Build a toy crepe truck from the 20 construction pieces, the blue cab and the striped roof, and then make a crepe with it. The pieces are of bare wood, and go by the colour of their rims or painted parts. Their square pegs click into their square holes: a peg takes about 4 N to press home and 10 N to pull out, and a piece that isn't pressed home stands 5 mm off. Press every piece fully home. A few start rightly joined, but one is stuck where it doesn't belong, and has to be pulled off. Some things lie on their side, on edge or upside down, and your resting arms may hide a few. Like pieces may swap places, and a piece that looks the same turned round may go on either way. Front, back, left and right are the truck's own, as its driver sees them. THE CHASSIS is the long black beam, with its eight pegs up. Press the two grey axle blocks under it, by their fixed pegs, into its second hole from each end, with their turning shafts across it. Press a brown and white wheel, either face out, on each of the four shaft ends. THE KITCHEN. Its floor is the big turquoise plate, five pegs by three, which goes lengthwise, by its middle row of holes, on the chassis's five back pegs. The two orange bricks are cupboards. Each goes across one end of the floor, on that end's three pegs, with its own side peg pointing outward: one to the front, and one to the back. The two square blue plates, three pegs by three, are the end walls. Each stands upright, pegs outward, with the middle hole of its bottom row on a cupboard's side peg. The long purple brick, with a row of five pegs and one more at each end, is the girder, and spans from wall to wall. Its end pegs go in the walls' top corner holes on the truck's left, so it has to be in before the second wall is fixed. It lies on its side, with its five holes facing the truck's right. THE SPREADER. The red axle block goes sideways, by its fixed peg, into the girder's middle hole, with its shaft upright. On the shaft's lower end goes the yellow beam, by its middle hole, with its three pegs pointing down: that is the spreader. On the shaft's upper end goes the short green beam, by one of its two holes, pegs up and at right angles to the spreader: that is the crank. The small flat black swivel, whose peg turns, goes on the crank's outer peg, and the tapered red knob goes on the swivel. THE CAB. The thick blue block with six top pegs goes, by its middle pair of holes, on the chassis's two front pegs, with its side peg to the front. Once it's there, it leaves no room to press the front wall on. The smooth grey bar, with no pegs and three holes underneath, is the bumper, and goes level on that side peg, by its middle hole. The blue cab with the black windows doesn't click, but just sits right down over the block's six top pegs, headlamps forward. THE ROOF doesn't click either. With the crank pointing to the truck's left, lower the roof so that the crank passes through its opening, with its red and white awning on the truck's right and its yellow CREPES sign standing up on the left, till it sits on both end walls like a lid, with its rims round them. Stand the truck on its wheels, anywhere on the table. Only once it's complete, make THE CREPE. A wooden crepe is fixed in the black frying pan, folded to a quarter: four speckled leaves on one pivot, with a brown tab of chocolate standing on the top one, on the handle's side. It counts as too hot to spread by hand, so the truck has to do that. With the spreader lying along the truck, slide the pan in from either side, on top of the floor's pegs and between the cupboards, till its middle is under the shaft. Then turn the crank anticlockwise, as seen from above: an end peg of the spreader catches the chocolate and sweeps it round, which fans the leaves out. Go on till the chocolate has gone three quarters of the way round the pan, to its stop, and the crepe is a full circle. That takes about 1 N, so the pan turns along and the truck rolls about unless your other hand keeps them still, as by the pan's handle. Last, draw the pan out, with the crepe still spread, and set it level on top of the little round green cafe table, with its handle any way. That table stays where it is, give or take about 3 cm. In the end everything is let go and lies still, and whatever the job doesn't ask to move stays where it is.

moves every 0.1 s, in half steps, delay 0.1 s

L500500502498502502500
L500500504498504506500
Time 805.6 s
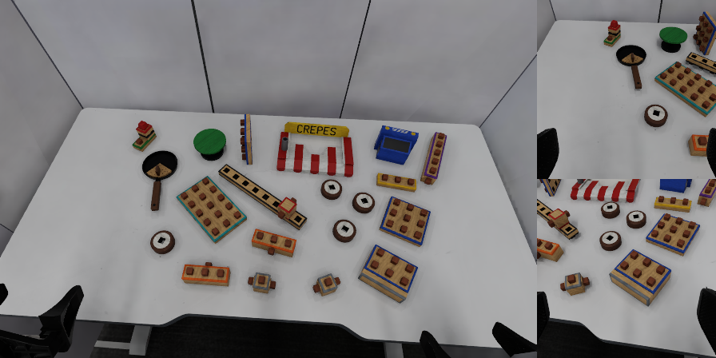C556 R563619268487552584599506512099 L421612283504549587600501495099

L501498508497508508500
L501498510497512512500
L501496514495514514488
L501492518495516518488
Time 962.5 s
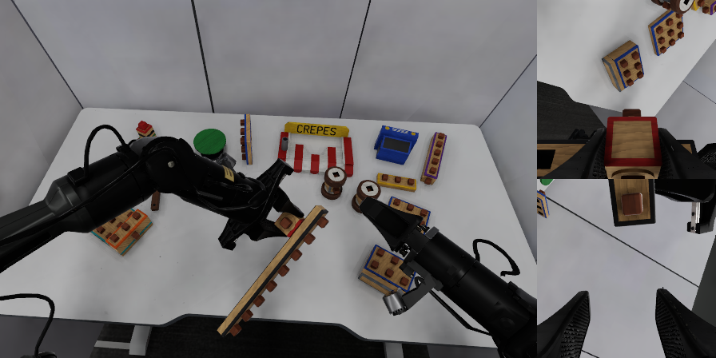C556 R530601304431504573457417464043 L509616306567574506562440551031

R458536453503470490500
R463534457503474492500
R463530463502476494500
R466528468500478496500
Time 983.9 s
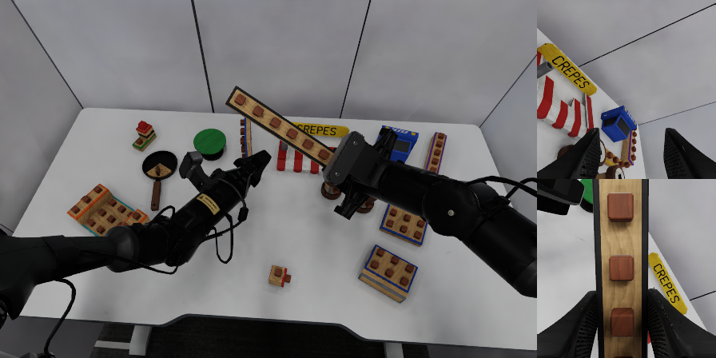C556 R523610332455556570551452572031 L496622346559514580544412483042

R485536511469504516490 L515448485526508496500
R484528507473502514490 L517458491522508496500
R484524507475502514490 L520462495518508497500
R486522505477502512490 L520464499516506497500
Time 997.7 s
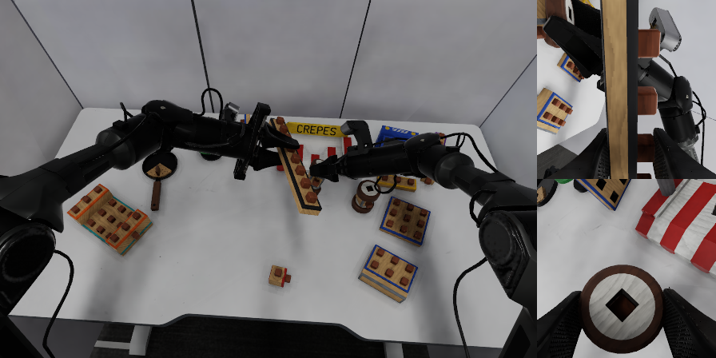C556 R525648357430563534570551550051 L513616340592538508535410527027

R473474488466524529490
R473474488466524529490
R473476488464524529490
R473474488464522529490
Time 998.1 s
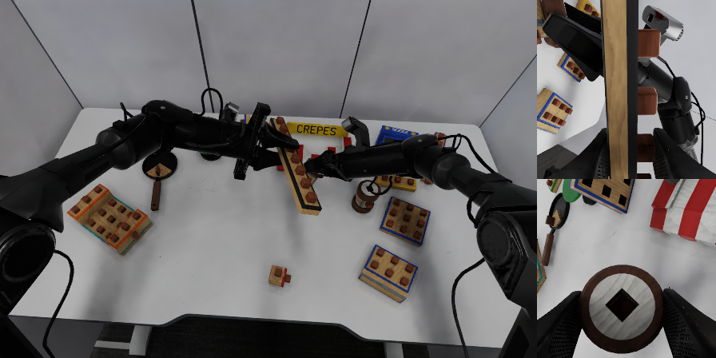C556 R522647356426559532567568528051 L513616340592538508535410527027

R473474488464522529490
R475474488464522529490
R475476488464522529490
R475476488464520529490
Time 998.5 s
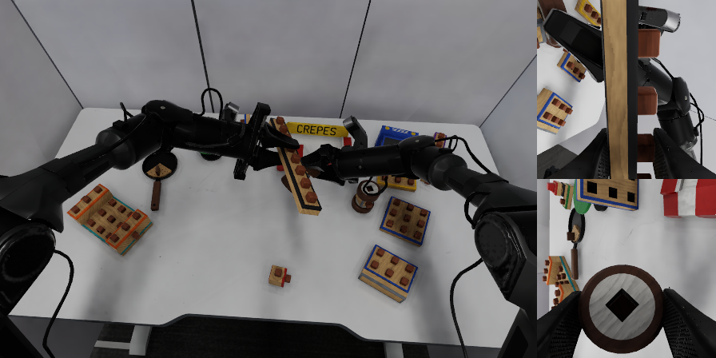C556 R519645355423555531559581504051 L513615340592538508535410527027

R475476488462520527490
R477476488462520527490
R477476486462520527490
R477476488462518527490
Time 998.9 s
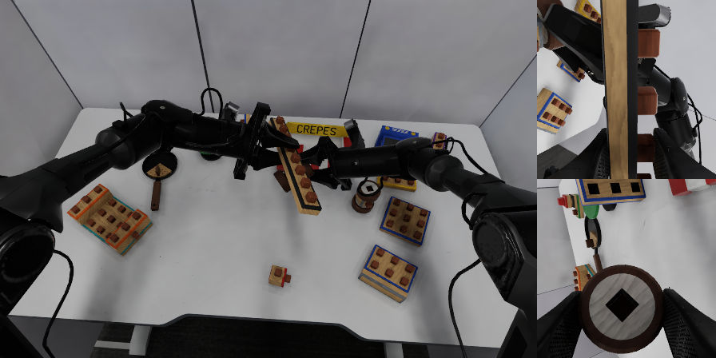C556 R515643354419551530547586480051 L513615340592538508535410527027

R477474488462518527490
R477472488460518527490
R477474488460518527490
R477474486460516527490
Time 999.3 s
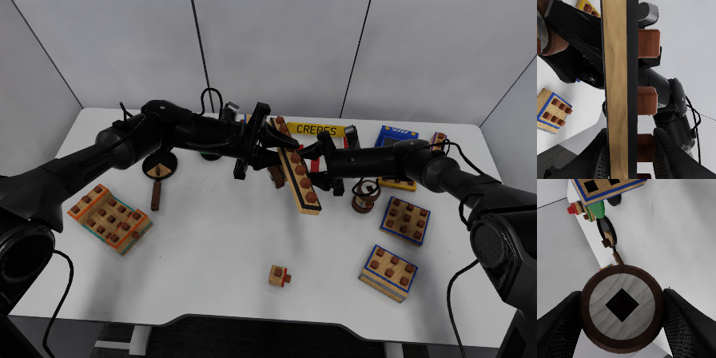C556 R512641353416547528533584457051 L513615340592538508535410527027

R479474486460516527490
R479472488460516527490
R479474488460516527490
R479472488460514527490
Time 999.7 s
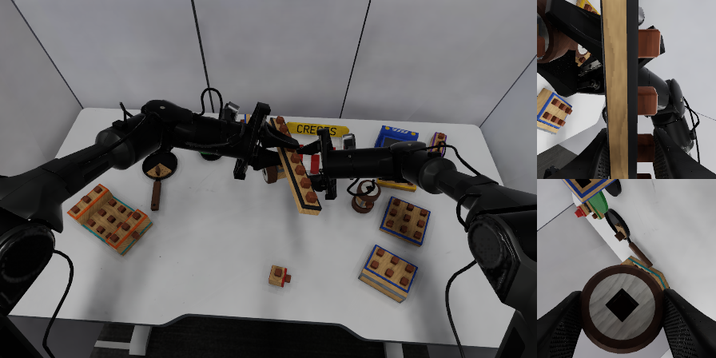C556 R510639352414543527517575436051 L513615340592538508535410527027

R479470490464514527490
R481470493468512524490
R486474495479508520490
R488474497483508517490
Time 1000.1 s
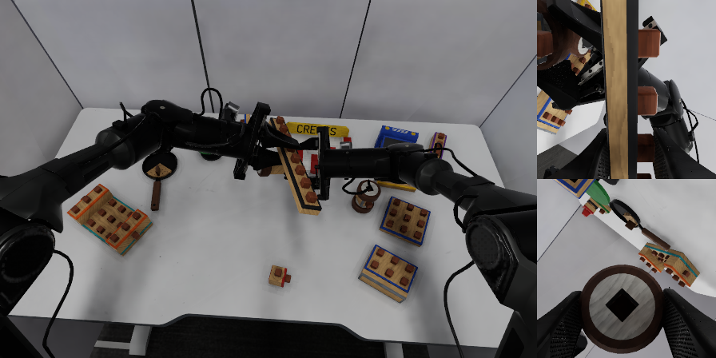C556 R507637351411537527503562422051 L513615340592538508535410527027

R488474499485506517490
R490478497487504513490
R492480497489504513490
R492480499489504513490
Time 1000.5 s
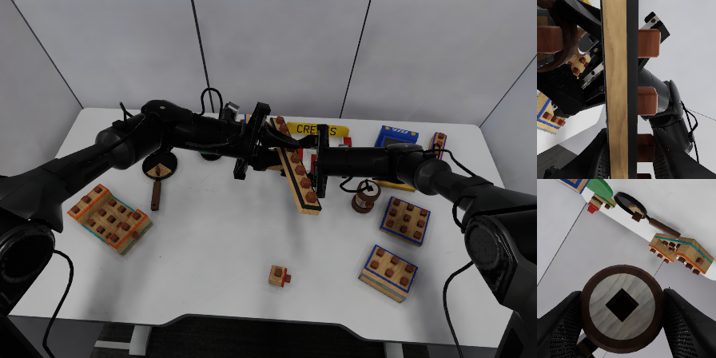C556 R505635351410534527496556417051 L513615340592538508535410527027

R492478499491504513490
R492478499491504513490
R492482497495502508490
R494486496496500506490
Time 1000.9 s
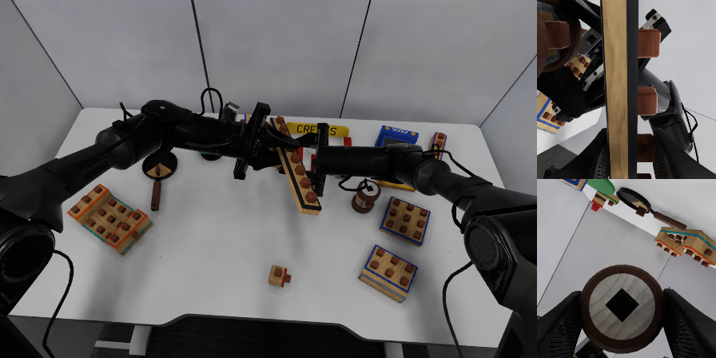C556 R505634352410532528491551414051 L513615340592538508535410527027

R496486496
R496486496
R498486496
R498488498
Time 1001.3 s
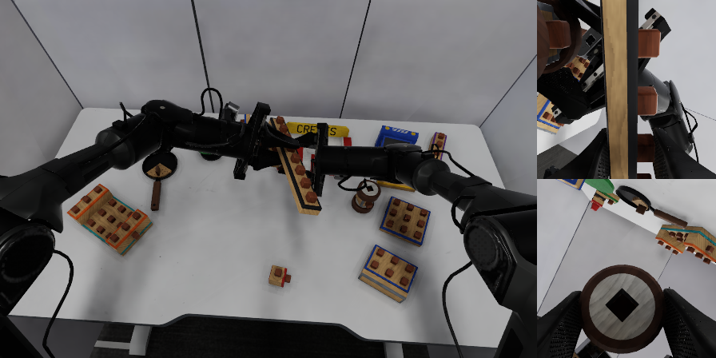C556 R504634351409531528491549414051 L513615340592538508535410527027

R498490498
R498492500
R500494500
R500496500
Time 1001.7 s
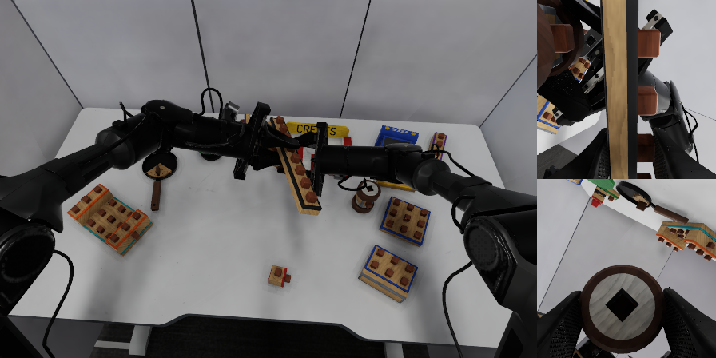C556 R504633351409530528490549414051 L513615340592538508535410527027

hold
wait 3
L498506500498498502490
L496512500498496502490
L494518500496494502490
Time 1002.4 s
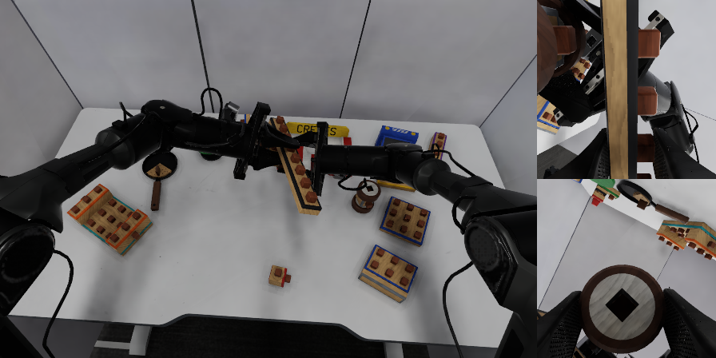C556 R504633351409530528490550414051 L513615341592538508534410527027

L494524500494492502490
L494522500494494502490
L496516500
L498510498
